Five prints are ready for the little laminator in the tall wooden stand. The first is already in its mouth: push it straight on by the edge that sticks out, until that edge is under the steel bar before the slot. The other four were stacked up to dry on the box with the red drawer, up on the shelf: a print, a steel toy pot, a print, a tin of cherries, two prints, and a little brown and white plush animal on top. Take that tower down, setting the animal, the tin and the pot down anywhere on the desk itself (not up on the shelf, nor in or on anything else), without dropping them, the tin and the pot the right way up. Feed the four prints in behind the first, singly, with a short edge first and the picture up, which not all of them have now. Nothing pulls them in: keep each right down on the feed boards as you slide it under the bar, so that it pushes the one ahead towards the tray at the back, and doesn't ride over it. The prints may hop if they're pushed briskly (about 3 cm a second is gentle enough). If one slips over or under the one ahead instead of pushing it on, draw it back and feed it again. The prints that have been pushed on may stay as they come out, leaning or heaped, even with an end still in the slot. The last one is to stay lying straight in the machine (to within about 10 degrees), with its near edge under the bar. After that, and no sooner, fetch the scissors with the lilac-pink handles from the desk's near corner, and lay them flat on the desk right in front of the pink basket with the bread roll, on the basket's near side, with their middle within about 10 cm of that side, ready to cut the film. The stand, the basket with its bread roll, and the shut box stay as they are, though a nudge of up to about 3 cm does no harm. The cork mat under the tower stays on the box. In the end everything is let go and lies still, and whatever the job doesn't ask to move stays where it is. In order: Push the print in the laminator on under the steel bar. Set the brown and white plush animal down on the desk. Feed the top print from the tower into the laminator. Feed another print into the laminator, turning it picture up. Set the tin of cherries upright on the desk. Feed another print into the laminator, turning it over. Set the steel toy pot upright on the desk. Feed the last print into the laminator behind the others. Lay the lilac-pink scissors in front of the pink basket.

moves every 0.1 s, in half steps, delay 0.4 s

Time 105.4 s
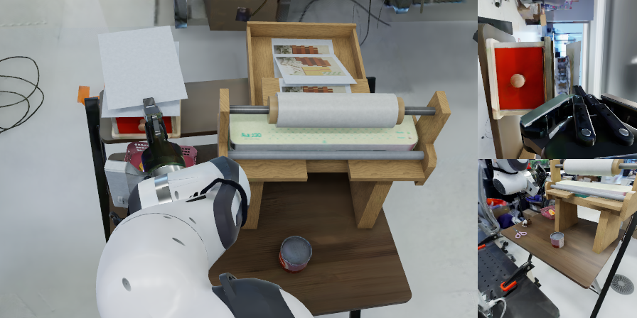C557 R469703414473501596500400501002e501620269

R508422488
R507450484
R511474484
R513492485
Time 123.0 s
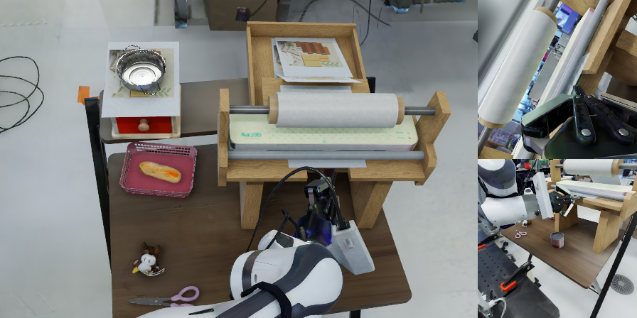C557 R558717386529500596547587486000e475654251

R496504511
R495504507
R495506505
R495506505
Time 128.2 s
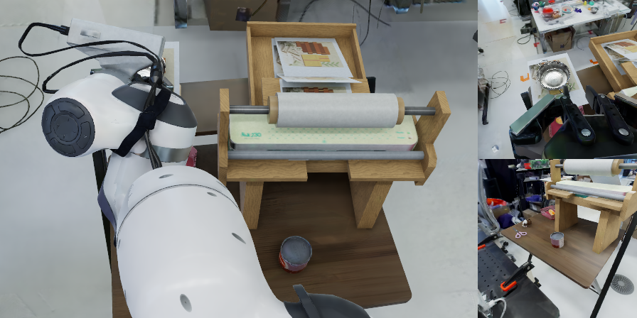C557 R470681409510563577599503485033e511603262

R481582475489502496500
R487576478489502496500
R495556485493504497500
R503530493
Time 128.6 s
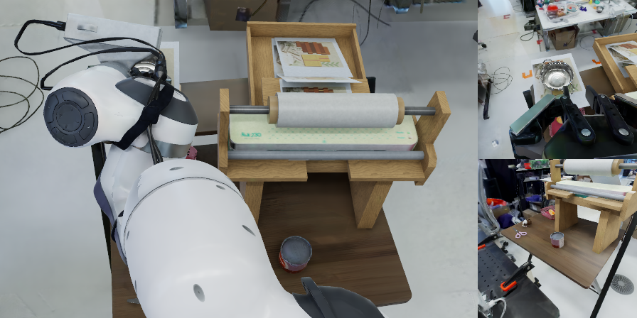C557 R468681409508564577599502488033e512604263

R506506499
R504492501
R502488502
R502488502
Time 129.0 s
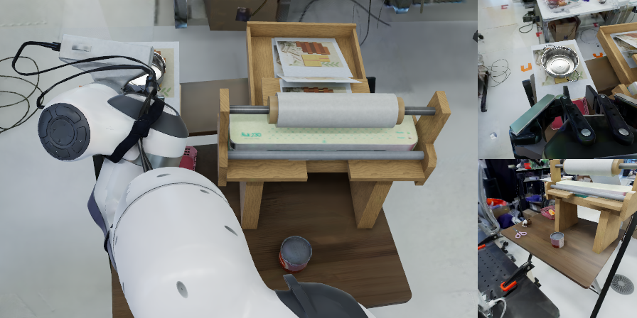C557 R465691406509567574599500489033e510606265

R502488500
R502490500
R500494498
hold
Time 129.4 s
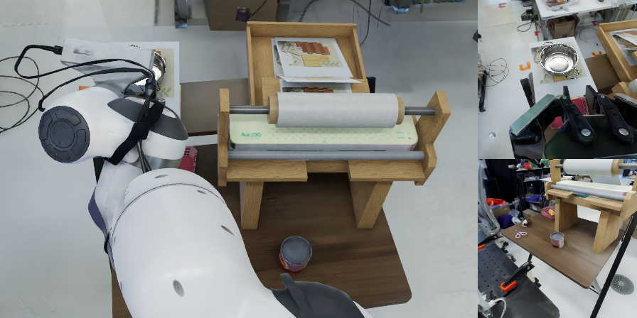C557 R466692406509567573599500488033e510607265

hold
hold
hold
hold
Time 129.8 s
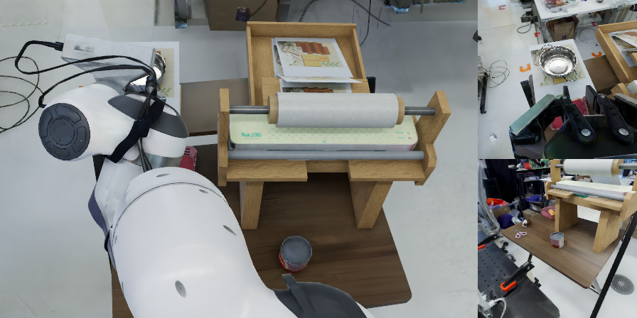C557 R466690407510567574599500487033e510606265

hold
hold
hold
hold
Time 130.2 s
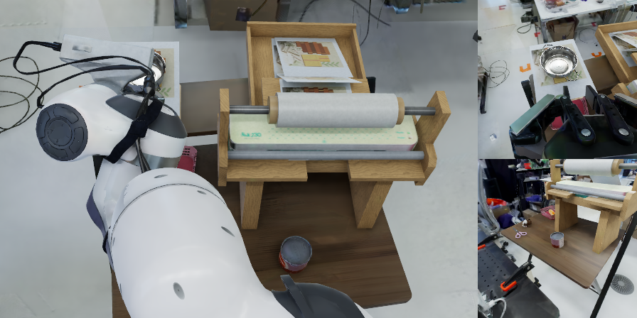C557 R466690407510567574599500487033e510606264

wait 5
R504502507
R505506517
R515514544
R522522569
R525530593
R521536608
R513536606500494500500
R506536603500494502500
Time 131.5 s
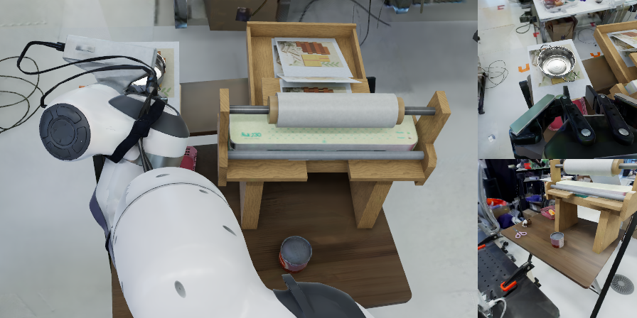C557 R467691407510567574599500486033e510606265

R503534599500492502500
R497538586500494502500
R495542576500494502500
R492550565e515582556
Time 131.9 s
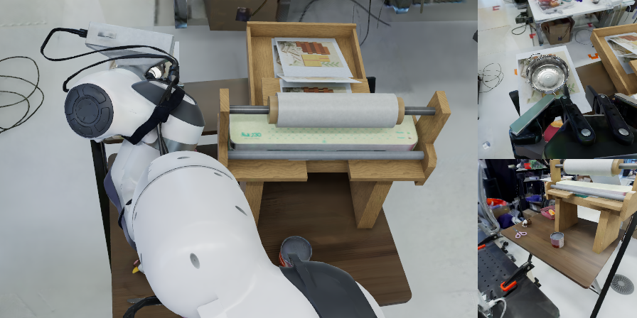C557 R474694419512567573599499484033e511614273

R489554557
R491548549
R494538544
R497524535
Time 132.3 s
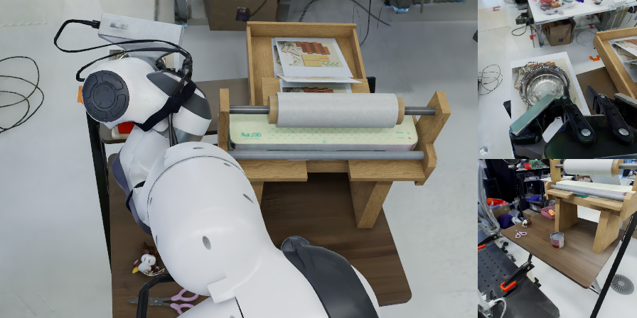C557 R476699428511567574599500485033e513622280

R495514527
R496508521
R495504517
R497504515498496498468
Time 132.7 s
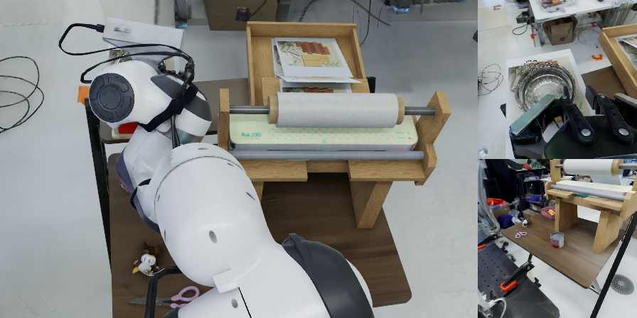C557 R475706433510567574599500486033e514629284

R497506515498496498468
R498508513498498500471
R500508510498498500480
R499506504498500502490
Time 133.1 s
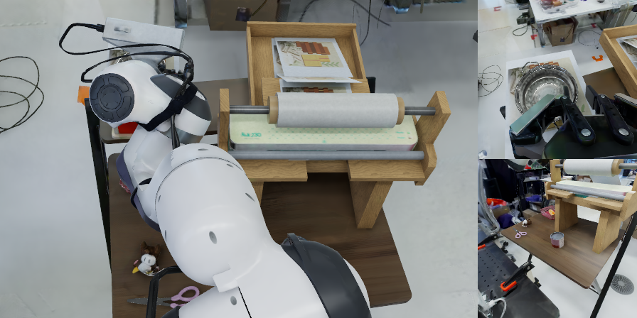C557 R475706434510566574599500486031e514632286

R498508498498500500492
R497502496498500500492
R499494494498500498493
R499472494
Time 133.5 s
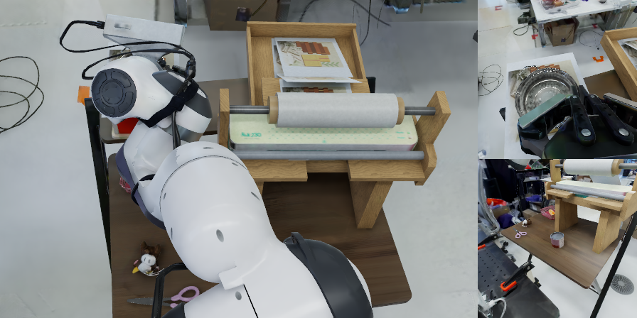C557 R475706436510567574599500487008e515633287

R499450494
R499430494
R501414494
R504420491
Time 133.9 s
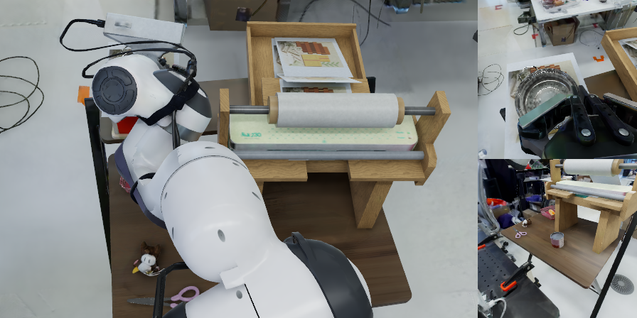C557 R475706436509567574599500487008e515634287

R506432491
R506456489
R506472487
R504482487
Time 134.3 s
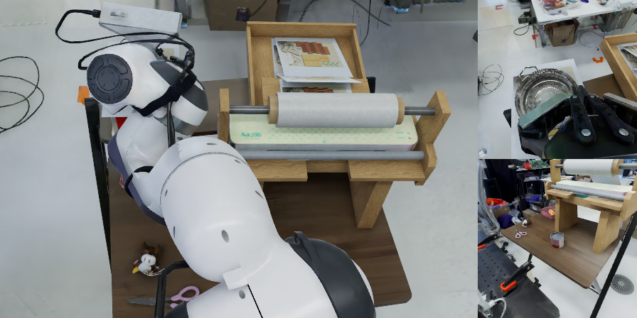C557 R474701437510567574599499488008e515633287

R504486487
R504486487
R504484489
R504486489
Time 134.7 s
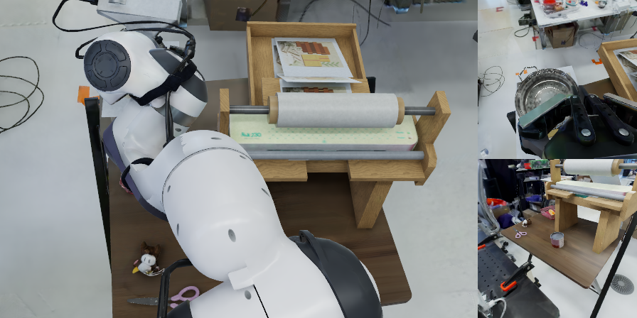C557 R474694437510567574599499488008e516630286

R504488489
R504494489
R502498491
R501502494
R500504498
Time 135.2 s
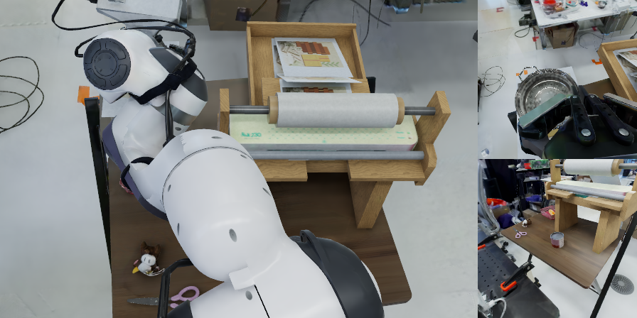C557 R474693437510567574599499488008e516629286

hold
hold
R496498503
R497498505
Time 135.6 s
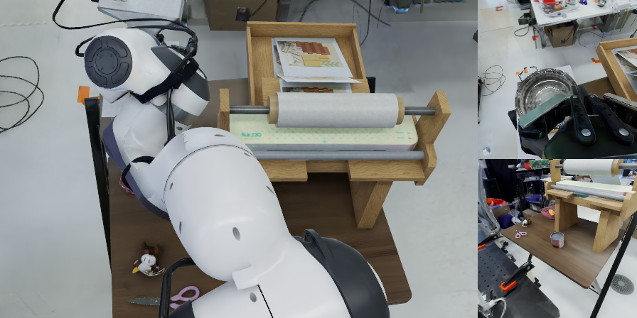C557 R475692436510568573599500487008e517627285

R499498504
R501498504
R501498504
R501498504
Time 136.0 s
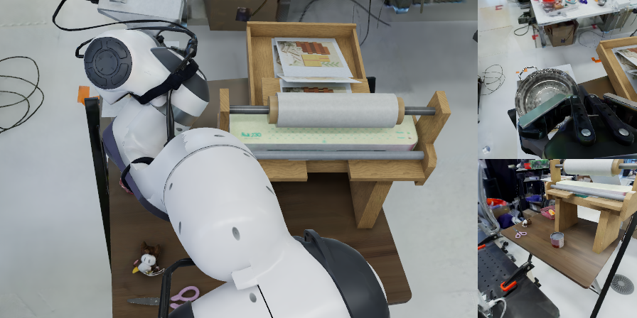C557 R475693435510568573599500487008e517627285

R501498496
R499498486
R497498456
R498496427
R497496384
R501494351
R505496318
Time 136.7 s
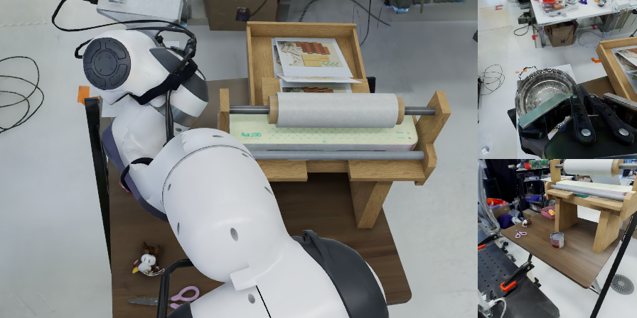C557 R475693435510568573599499487008e516626284

R508498294497502505493
R521510288495504507493e534368375
R531522286495506507493e548382382
R548540299496510509493
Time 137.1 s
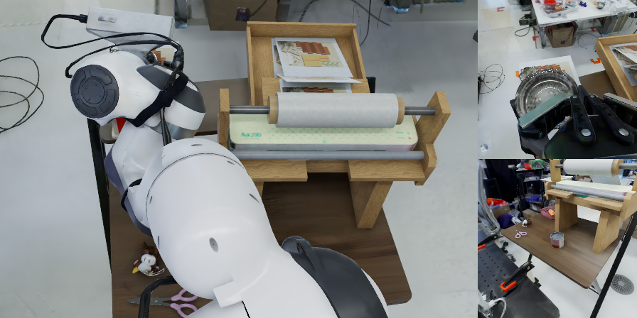C557 R473692426510566575599498488008e514618278

R565552312495514507493
R580568327497520505493
R590578339497524505493
R596586357499526504493
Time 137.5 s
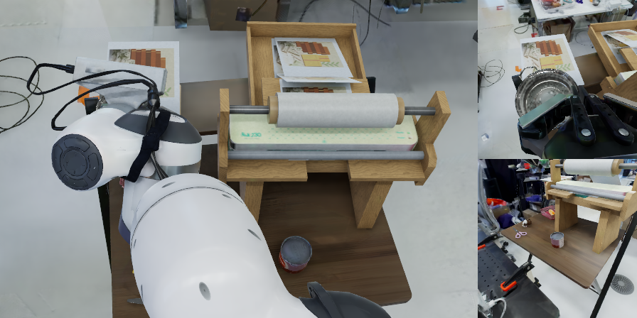C557 R473694397512565575599498487008e514600260

R601588372501526504493
R606592397502524502493
R608594417504522501493
R612600447505518503493
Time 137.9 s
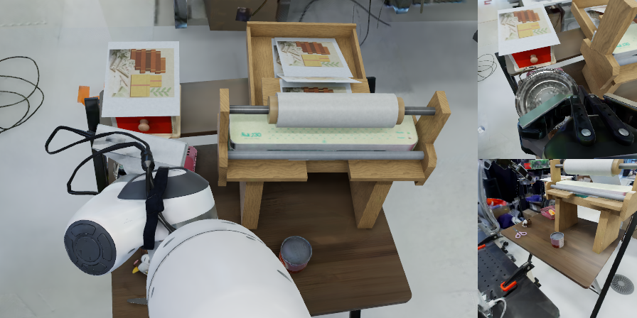C557 R483706372517567572598499479008e519592250

R615608473507516503493
R613616496504516501493
R610624511502514502493e452570579
R591618519500510502493e458574584
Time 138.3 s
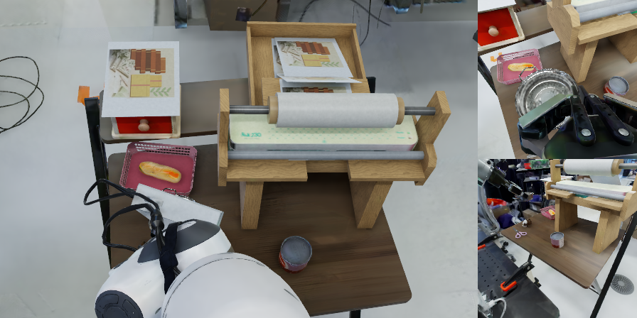C557 R497720357524568569595498469008e520591248

R574610524501508504493
R547606529501506506493
R524604530501502506493
R504602530
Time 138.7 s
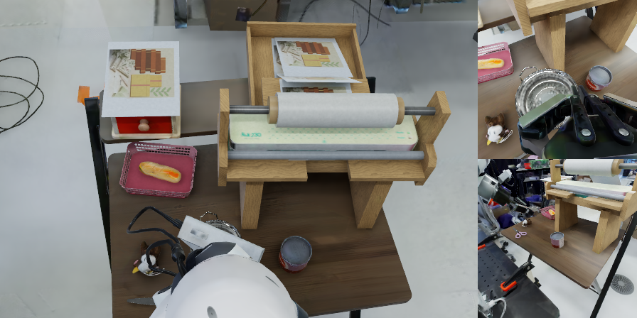C557 R518738351531567568592498460008e515596254

R494600530
R489586529
R489574527
R491554524
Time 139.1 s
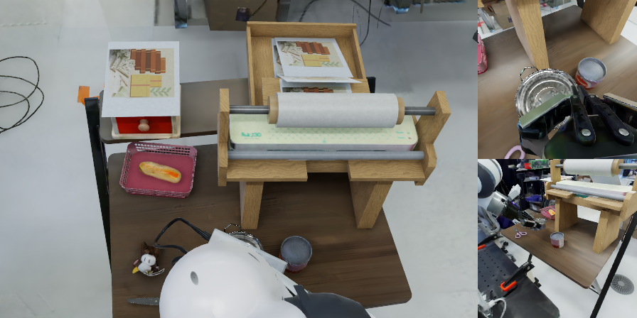C557 R527751351533567567590498457008e510605263

R493540524
R494526522
R496516521
R496510519
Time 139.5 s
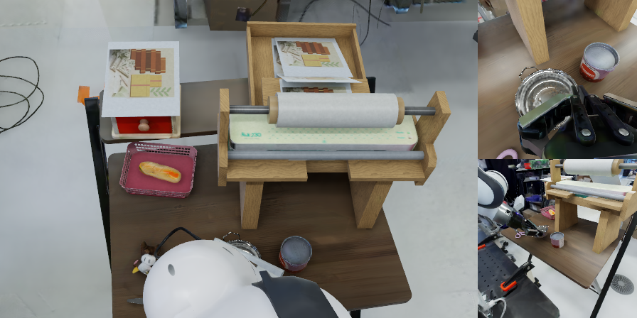C557 R527762352533567566590498457008e506614269

R496508519
R495508517503500504523
R497508517503500504523
R499508515503500504521
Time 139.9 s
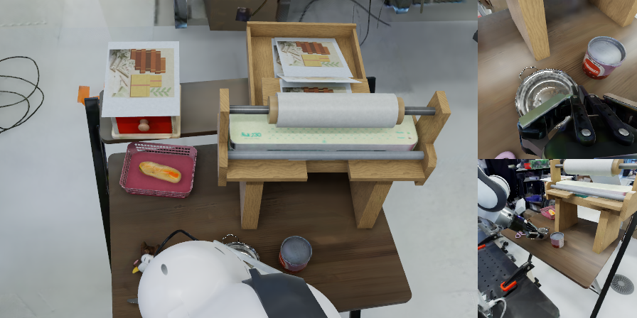C557 R527766353533568566590498457008e505617271

R500508508502500502512
R501506504
hold
hold
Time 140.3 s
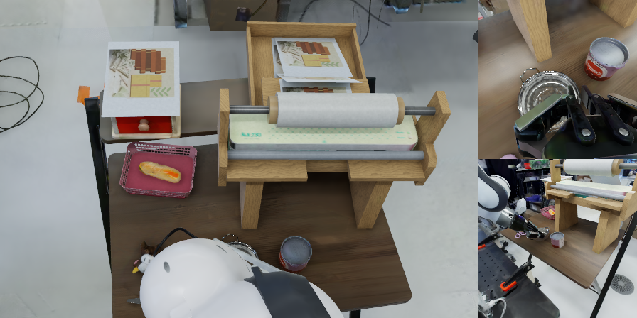C557 R526766354532567567590499457018e505617271

hold
hold
hold
hold
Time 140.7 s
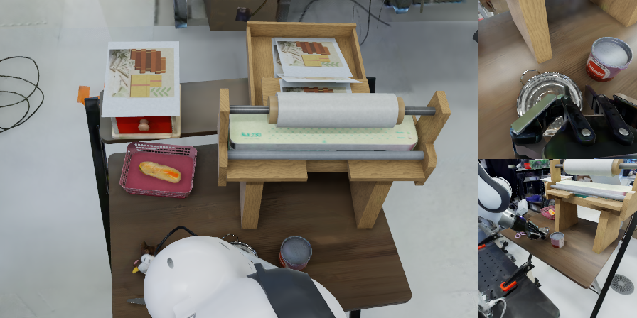C557 R527767355532567567590500457030e506619272

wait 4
R499486496
R499476496
R496448491
R495422487
R482402483507506507500
R472390481513510512500
R450390483527518521500
R434392487538526529500
R409388492555534542500
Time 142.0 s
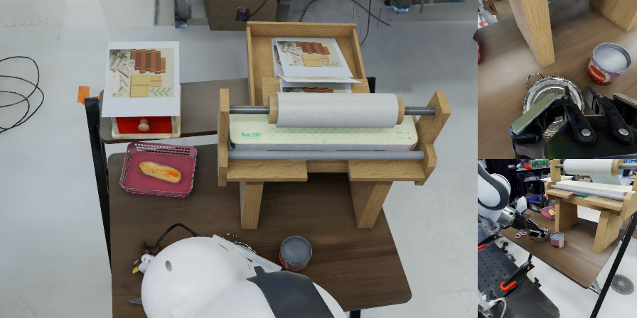C557 R526764356531566568591501458030e505617271

R389384494567540552500
R375380496574544557500
R373378497579548560500
R383390509573544559500
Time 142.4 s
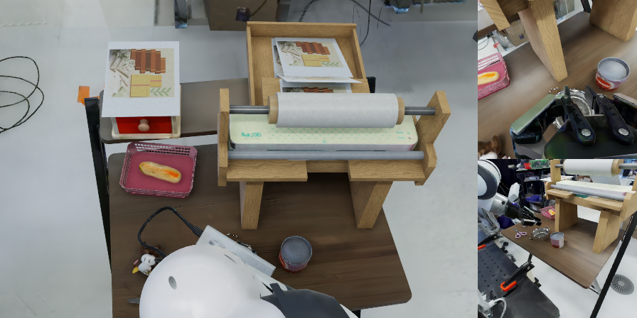C557 R517747358530558576586518452030e508606262

R393402525569540558500
R412424558560534553500
R425444584553530551500
R437468614546524548500
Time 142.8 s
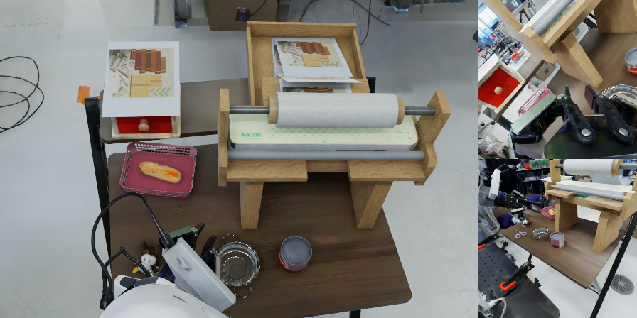C557 R497729359533534588565560453030e504603254

R443486636542518545500
R450498649539514543500e462604575
R453502656537512542500e467614582
R457508643532510537500
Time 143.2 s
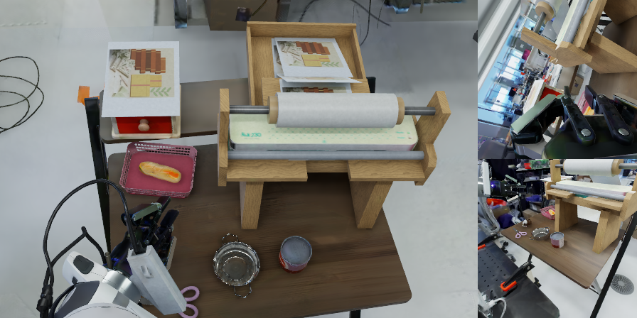C557 R483715364539517591540586467030e499605250

R456510627529508531500
R461514593521506524500
R468516565514504518500
R479520537506504511500
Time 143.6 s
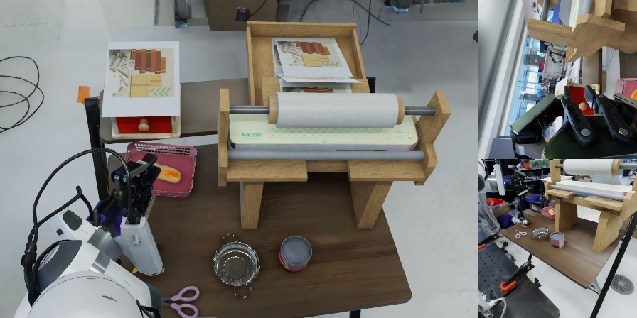C557 R474709386542506591514598487030e494617258

R487518519501504506500
R495518507
R501516504
R502516502496506501500
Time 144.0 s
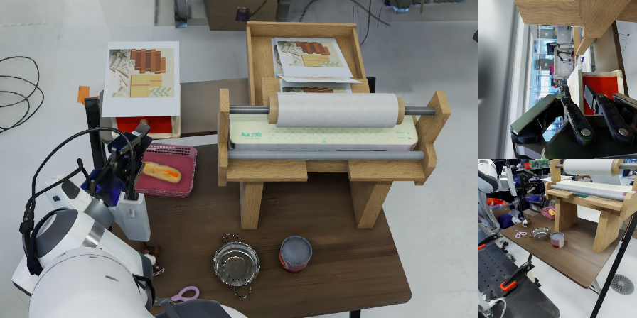C557 R469708399542500591502600499030e492627265

R504518501496506501500
R504516501
R502512502
R500506500
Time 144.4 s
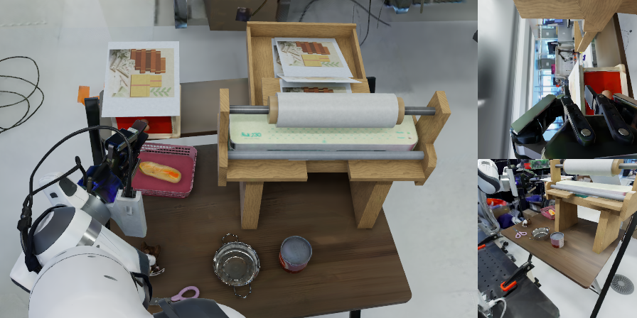C557 R467708401542499591501600500030e491630266

hold
hold
R500496500
hold
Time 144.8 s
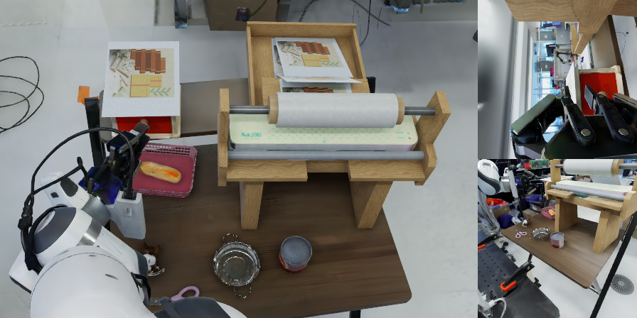C557 R468710401544501590499600500030e491631267

hold
hold
hold
R501500504
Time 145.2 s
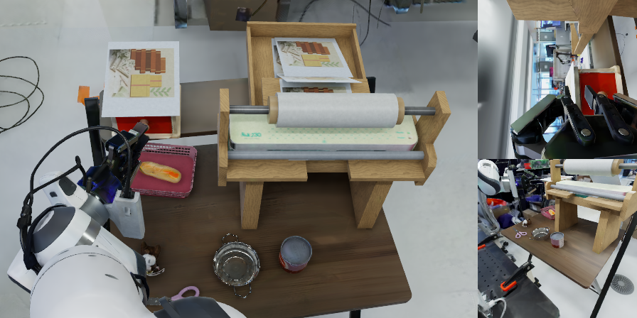C557 R468710401544501590500600499030e491632267

R500500510
R496504523
R494506534
R492510542
R491514545
R489514547
R485514548
R484514542
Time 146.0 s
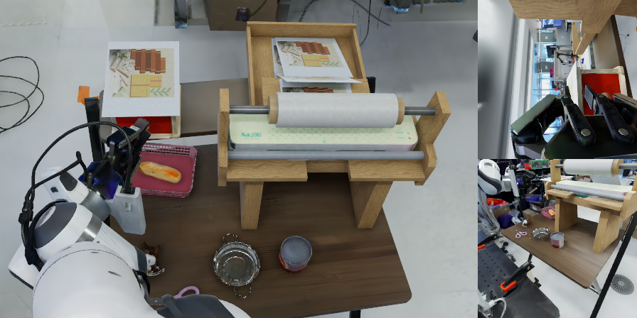C557 R468709404545500589501600499030e492633268

R485514536
R484514524
R485514515
R485512509
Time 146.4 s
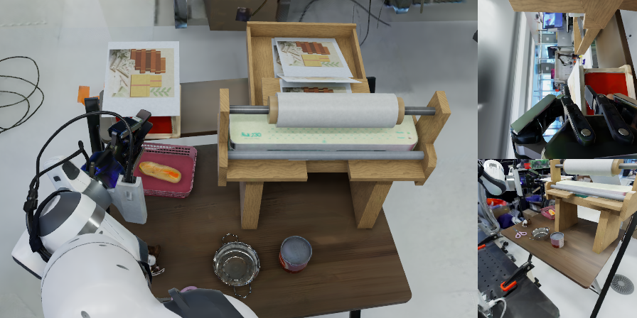C557 R469709409546499589501600500030e492637271

R485512507
R487512507498496502470
R491508506498498502470
R495506505500498502473
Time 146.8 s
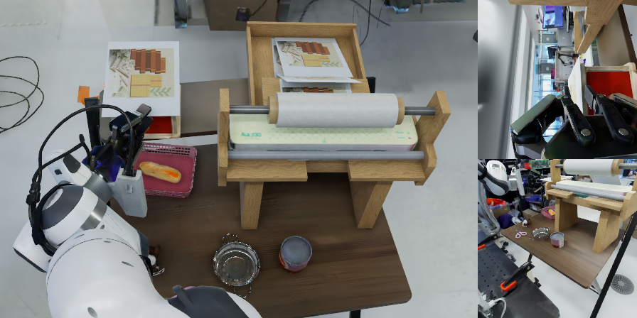C557 R468710412546499589501600500030e493639273

R497504505500498500483
R500500502500500500493
hold
R500486500
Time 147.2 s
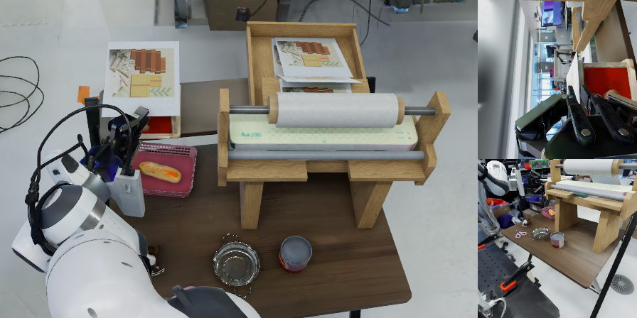C557 R467711412545500589500600499013e493640273

R502474498
R501444496
R502416491
R504412489
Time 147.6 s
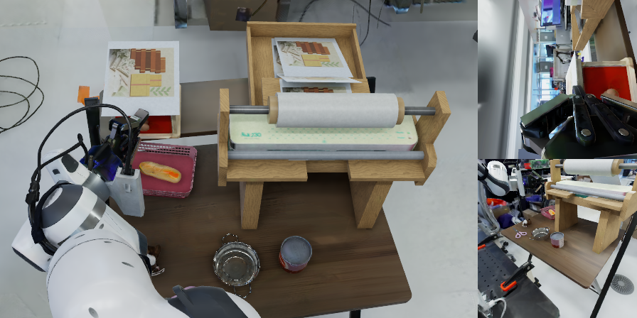C557 R467711413545501589500600499002e493641273

R507420482
R510450480
R512474477
R511490475
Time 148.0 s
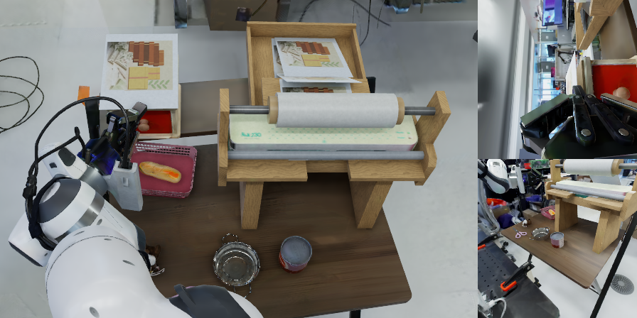C557 R466707414545500589500600500002e493640273

R509494476
R508494478
R508492480
R511494486
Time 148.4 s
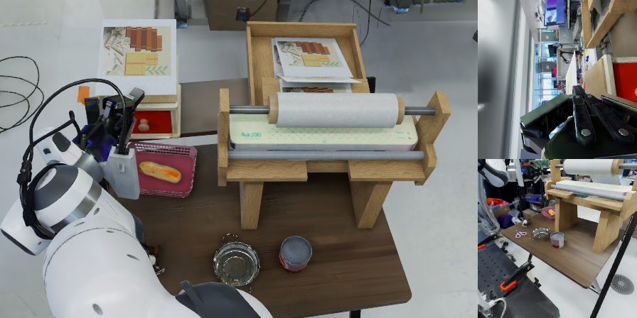C557 R465698415545500589500600500002e494634272

R510500490
R509504496
R504506499
R500504502
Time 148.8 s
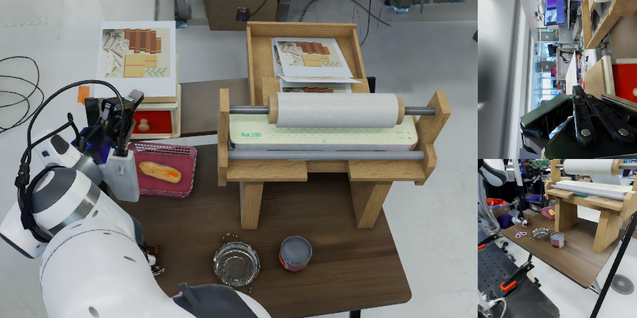C557 R465697413544500590500600500002e494632271

R496502503
R495500503
R495500505
R497500505
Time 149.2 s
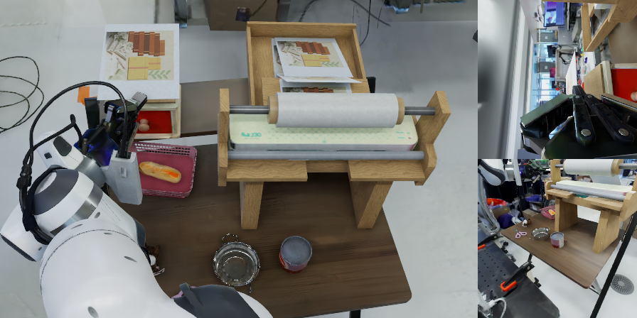C557 R467697411545501589501600498002e495630270

R497500505
R497500505
R497500505
R497500505
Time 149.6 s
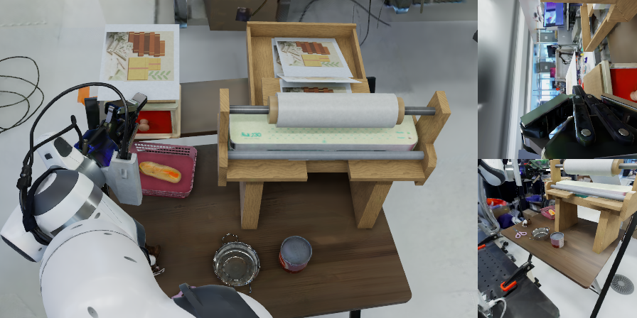C557 R467697411545501589500600499002e495630270

R497500495502496500499
R499500486
R500500457502488500499
R504500428500480498499
R510496388498472498499
R519492358496468499499
R532486335494468501499
R544484320492470502499
R559482315492474502499
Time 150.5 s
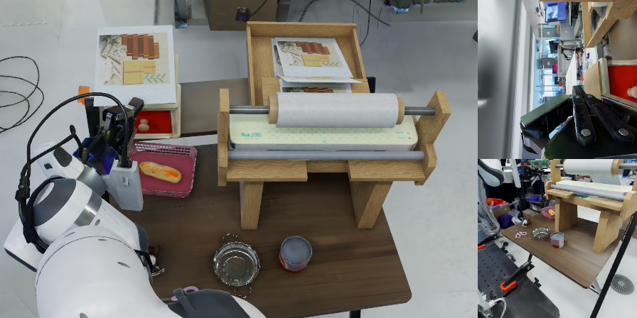C557 R465698407540498592500600502002e494627267

R567476315494480501499
R576470309496482501499
R582466306498484500499
R588464307500486500499
